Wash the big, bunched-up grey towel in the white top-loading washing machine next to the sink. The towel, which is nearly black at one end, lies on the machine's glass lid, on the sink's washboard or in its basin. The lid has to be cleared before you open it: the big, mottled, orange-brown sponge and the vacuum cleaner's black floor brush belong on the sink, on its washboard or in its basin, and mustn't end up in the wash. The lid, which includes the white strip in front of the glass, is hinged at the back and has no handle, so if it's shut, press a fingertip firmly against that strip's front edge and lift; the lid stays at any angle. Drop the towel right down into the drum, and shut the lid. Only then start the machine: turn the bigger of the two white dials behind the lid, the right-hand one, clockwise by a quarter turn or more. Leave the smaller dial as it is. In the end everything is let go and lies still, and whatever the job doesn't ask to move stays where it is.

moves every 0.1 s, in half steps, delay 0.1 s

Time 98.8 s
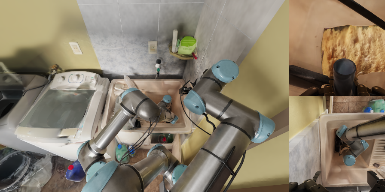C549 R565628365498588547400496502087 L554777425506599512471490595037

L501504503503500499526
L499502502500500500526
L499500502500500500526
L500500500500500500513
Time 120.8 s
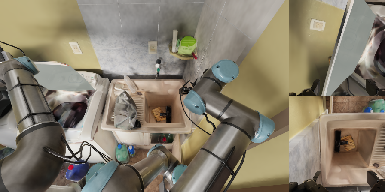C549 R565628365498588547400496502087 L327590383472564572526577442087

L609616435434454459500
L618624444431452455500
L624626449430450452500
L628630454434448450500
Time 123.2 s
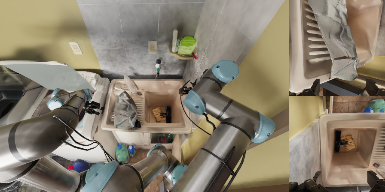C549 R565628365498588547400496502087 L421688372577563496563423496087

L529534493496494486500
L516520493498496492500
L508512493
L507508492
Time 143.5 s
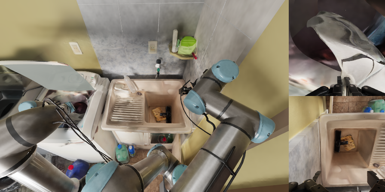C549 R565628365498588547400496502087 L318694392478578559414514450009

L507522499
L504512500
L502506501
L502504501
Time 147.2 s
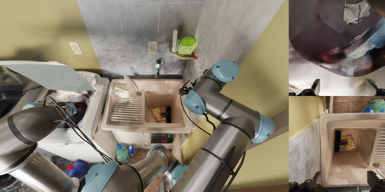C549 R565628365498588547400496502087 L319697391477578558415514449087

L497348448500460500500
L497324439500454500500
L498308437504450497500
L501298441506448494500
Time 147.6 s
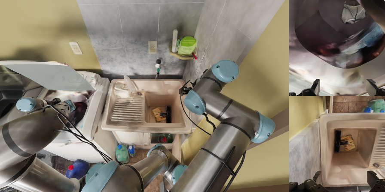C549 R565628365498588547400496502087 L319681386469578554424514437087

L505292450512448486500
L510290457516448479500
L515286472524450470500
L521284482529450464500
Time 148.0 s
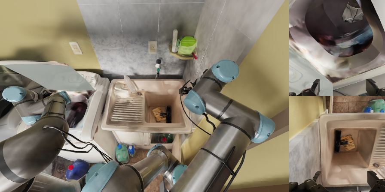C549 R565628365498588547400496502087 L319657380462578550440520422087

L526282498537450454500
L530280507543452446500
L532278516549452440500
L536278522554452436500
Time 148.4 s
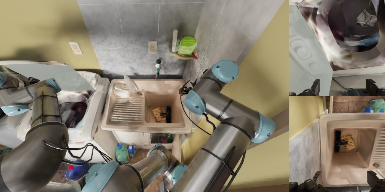C549 R565628365498588547400496502087 L322631380465577553463540417087

L536278526556452435500
L536280529556452435500
L530314537550458443500
L522348542544464449500
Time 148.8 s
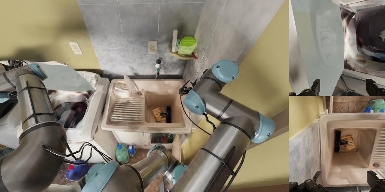C549 R565628365498588547400496502087 L326605383473572564493565424087

L510408553533474461500
L499456564525482471500
L489502574515488481500
L482534582509494489500
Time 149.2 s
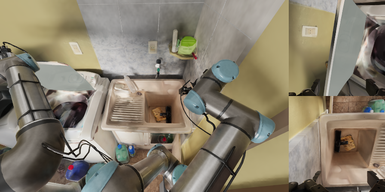C549 R565628365498588547400496502087 L328592389477566572515575436087

L479556589506496494500
L476568589
L480568569
L487566548
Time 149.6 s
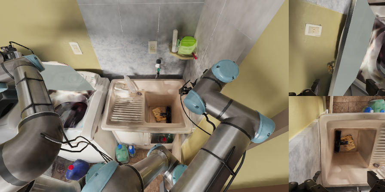C549 R565628365498588547400496502087 L325597399478564573519576438087

L494552524
L498540508
L499526502
L501516498
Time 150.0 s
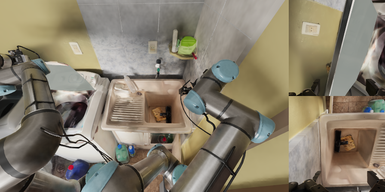C549 R565628365498588547400496502087 L324604404478564573519577439087

L501508498
hold
hold
hold
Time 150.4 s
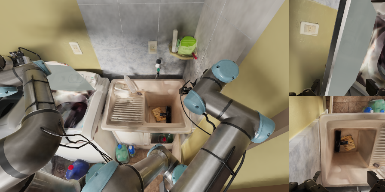C549 R565628365498588547400496502087 L324605404478564573519576438087

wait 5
L501508487
L502516476
L502524462
L503530454
L502540435497502501500
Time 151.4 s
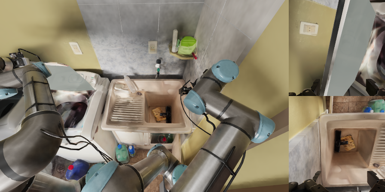C549 R565628365498588547400496502087 L325606401478564574519577439088

L500548418
L500562397494502499500
L499572378492500498500
L497586364490500497500
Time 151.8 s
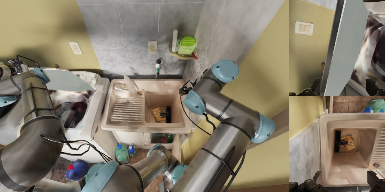C549 R565628365498588547400496502087 L325611392478565573518576438088

L497598352489500496500
L498614346489500496500
L498626341489500496500
L497640343487500495500
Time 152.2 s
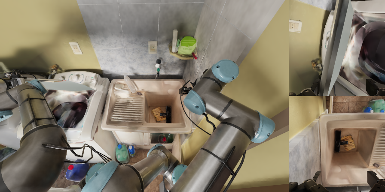C549 R565628365498588547400496502087 L324622375479568570519574435088

L498650346487500495500
L499660353486500497500
L499666360484500496500
L500674372486500497500
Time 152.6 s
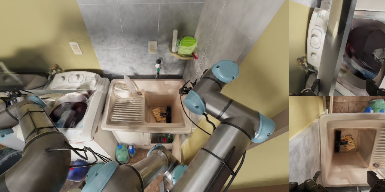C549 R565628365498588547400496502087 L324639357480572567520570431088

L499680381487500495500
L501686395487500495500
L501692407487500495500
L501692419487500495500
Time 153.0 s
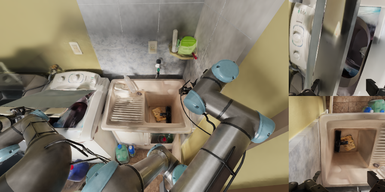C549 R565628365498588547400496502087 L324660342481576563521565427087

L501690428485500494500
L502684442487500495500
L501676453487500495500
L501664464489500496500
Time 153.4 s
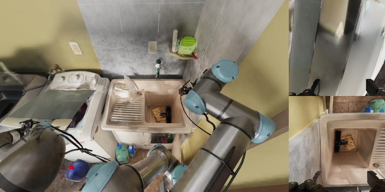C549 R565628365498588547400496502087 L324682334483579558522561424087

L501652473489500496500
L502640480490500497500
L501630487490500497500
L502614492492500498500
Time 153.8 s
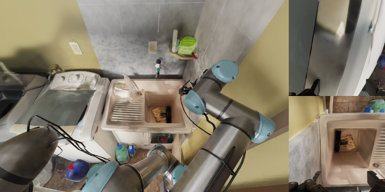C549 R565628365498588547400496502087 L324700330484582555523557421087

L503602495492500498500
L503588499492500498500
L503576499492500498500
L502562501
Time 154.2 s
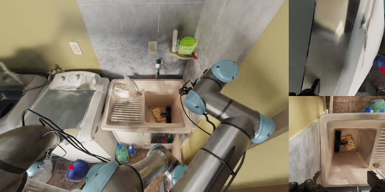C549 R565628365498588547400496502087 L324713329484584552524554419087

L502552501
L501544503
L503538504
L503528504
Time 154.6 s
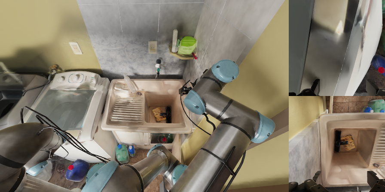C549 R565628365498588547400496502087 L324719329484585550524553418087

L501520503
L502514501
L502508501
L502506501
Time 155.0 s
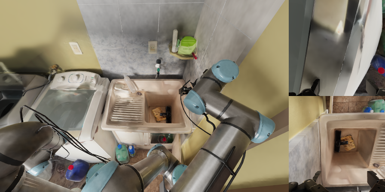C549 R565628365498588547400496502087 L324721330484585550524553418087

L502506501
L502504501
hold
hold
hold
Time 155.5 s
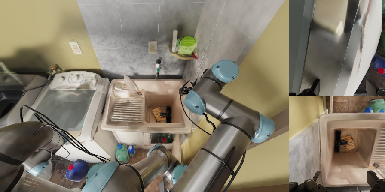C549 R565628365498588547400496502087 L324722330485585550524552418087

hold
L500486500
L500472500
L498432499
L497394501
L497366510
L497348519
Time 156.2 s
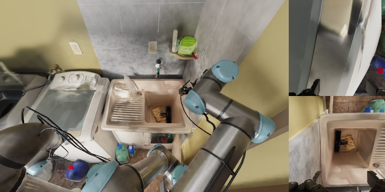C549 R565628365498588547400496502087 L324716330485585550524552418087

L495346545
L494348572
L492362614
L490374650
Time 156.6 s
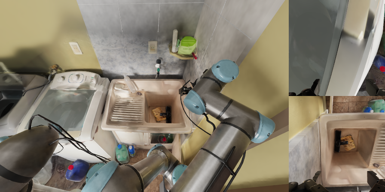C549 R565628365498588547400496502087 L324699335485585550524552418087

L488386679
L487392698
L488396708
L487402714
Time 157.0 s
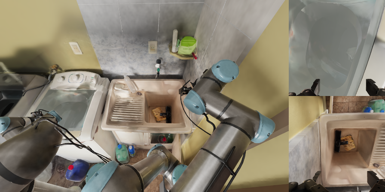C549 R565628365498588547400496502087 L322685354485585550524552418087

L489410715
L490416716500502500500
L490430716500506500500
L492440717499510497500
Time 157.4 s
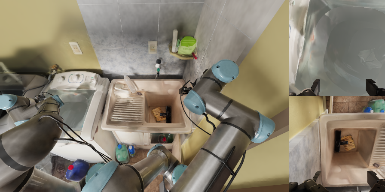C549 R565628365498588547400496502087 L321674380485585550524552418087

L493456715497514496500
L496468715497516496500
L497484713495520497500
L498494711493522496500
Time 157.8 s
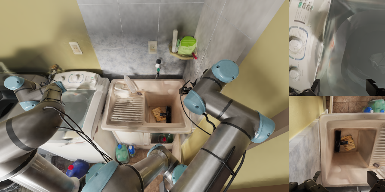C549 R565628365498588547400496502087 L320668406489586550520551416087

L500504712493524496500
L500508712493526496500
L501512710494526494500
L501514710494526494500
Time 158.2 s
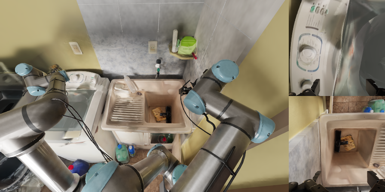C549 R565628365498588547400496502087 L319668432495588548513548413087

L501514701494526494500
L501514693494524494500
L501512656493520496500
L501510622495516497500
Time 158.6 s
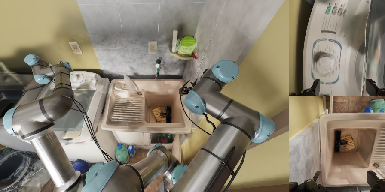C549 R565628365498588547400496502087 L319670456502589546505546411087

L502506579496510498500
L503504545498506499500
L501502523
L500500512
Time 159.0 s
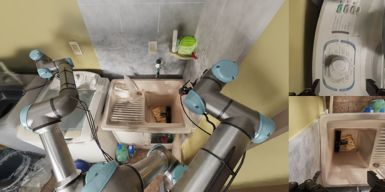C549 R565628365498588547400496502087 L319671468505590544501544410087

L500498504
hold
hold
hold
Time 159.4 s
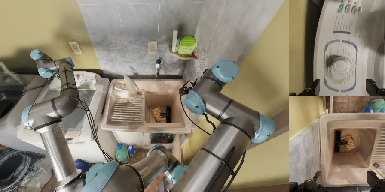C549 R565628365498588547400496502087 L319671469505590544500544410087

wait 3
L500510504
L501518510
L503544524
L505568537
L506576542
L505578544
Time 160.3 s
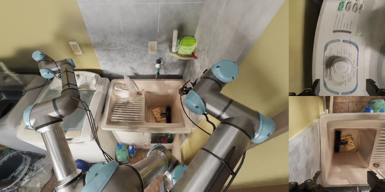C549 R565628365498588547400496502087 L320675471506590544500544410087

L505570537
L505562532
L503546524
L502534517
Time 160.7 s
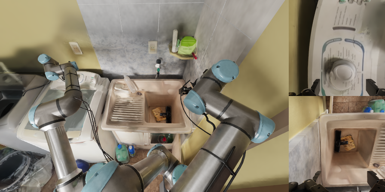C549 R565628365498588547400496502087 L320684476506590544500544410087

L500522512500502500460
L501514507500502500460
L500508504500502500460
L501504503
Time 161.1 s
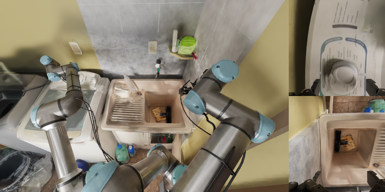C549 R565628365498588547400496502087 L320687477506590544500544410084

L502502501500500500460
L502502501500500500460
L501498498500500500460
L502498496500500500460
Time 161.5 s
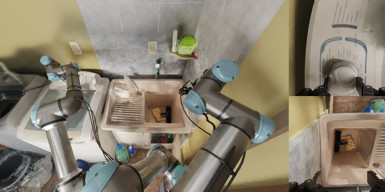C549 R565628365498588547400496502087 L320687477506590544499544410054

L502498496500500500460
L502498496
L502498496
hold
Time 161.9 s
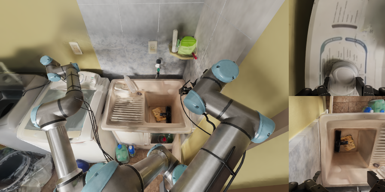C549 R565628365498588547400496502087 L320687477506590544499544410054

hold
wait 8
L502498496499512506490
L502498496499526513490
L502498496501544523490
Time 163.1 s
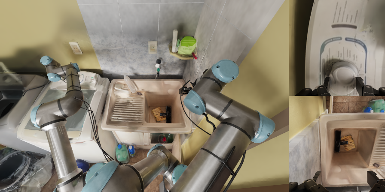C549 R565628365498588547400496502087 L320687477505590544498544410054

L502498496502560529490
L500498496503574536490
L500498496505584541490
L500498496504592546490
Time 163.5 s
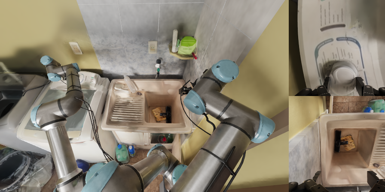C549 R565628365498588547400496502087 L321687477505590544474544414054

L500500500500500500490
hold
L500500500499492497490
L501500498500492496490
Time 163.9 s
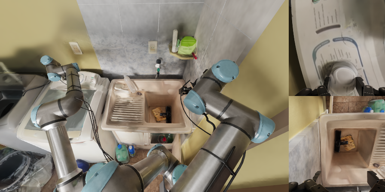C549 R565628365498588547400496502087 L321687477505590544469543415054

L503492490499494497490
L503492490
L501490489
L498490499
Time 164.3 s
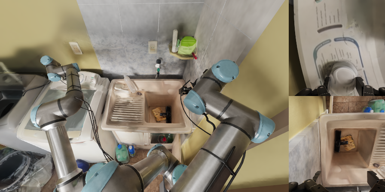C549 R565628365498588547400496502087 L321687477505590544471544415054

L495490502
L491490511
L488490521
L489490519
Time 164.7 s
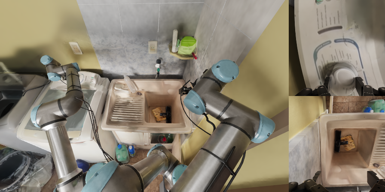C549 R565628365498588547400496502087 L321687477506590543472543414053

L493490508
L498488499
L498488499
L501490498
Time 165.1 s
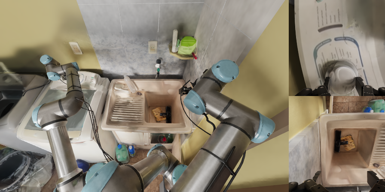C549 R565628365498588547400496502087 L320687477506590542472542414053

L501490498
L501490498
L501490498
L501490498503514506490
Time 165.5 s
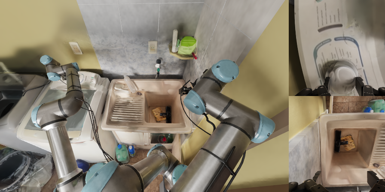C549 R565628365498588547400496502087 L320687477505590543472543414053

L501490498502528513490
L501490498505546521490
L501490498505560528490
L501490498506574535490
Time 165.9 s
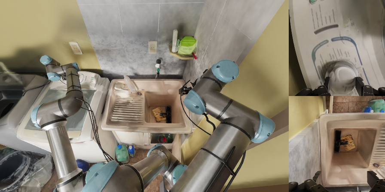C549 R565628365498588547400496502087 L320687477506590543463542417053

L500500500500500500490
hold
L500500500500492496490
L501500498500490496490
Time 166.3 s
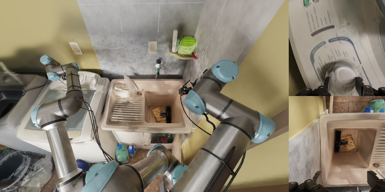C549 R565628365498588547400496502087 L321687477506590543458542419053

L503494490499494497490
L504494489
L502492488
L497492496
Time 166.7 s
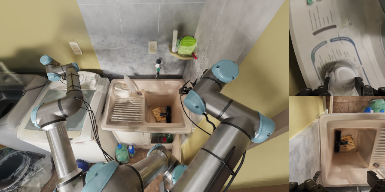C549 R565628365498588547400496502087 L321687477506590544461542418053

L493490505
L490490515
L487492527
L488492525
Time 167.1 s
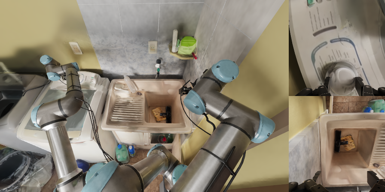C549 R565628365498588547400496502087 L321687477506590543462542418053

L494490515
L496486507
L500488504
L500488504
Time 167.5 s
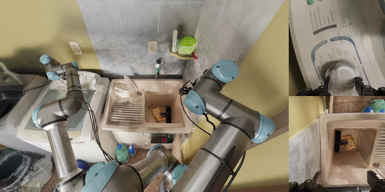C549 R565628365498588547400496502087 L320686477506590542462541417053

L500488504503514506490
L500488504504530514490
L500488504507550524490
L500488504508566532490
L500488504508582539490
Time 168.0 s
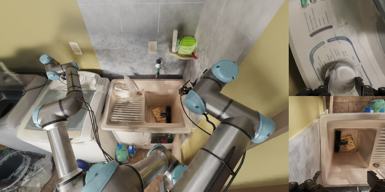C549 R565628365498588547400496502087 L320686477506591542451540422053

L500488504510594544490
L500490504510604549490
L501490503510610551490
L499490502510614553490
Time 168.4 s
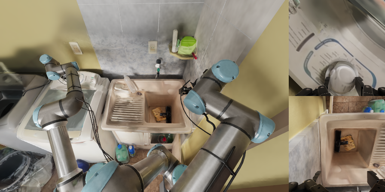C549 R565628365498588547400496502087 L320686478507590542420530448052

L499490502510614553490
L499492502509608550490
L497492501510602549490
L498498499506590542460
